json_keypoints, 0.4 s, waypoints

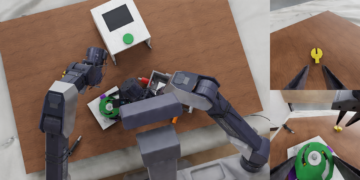R 285 88 68, 16 70 -70, 97 -22 1, 80. L 428 184 87, 27 39 -88, 81 -58 -1, 30. Camera 136 39 1342, 15 -4 -99, -28 -96 0
{"right": {"points": [265.6, 4.0, 151.8, 236.7, 98.9, 67.8, 334.0, 76.6, 68.4]}, "left": {"points": [395.7, 136.6, 192.7, 448.9, 169.0, 87.1, 407.8, 198.4, 87.5]}}

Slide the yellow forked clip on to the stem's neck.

{"right": {"points": [265.6, 4.0, 151.8, 256.1, 94.5, 68.0, 314.6, 81.1, 68.4]}, "left": {"points": [409.0, 148.6, 150.2, 462.7, 184.9, 46.2, 421.0, 212.5, 46.3]}}
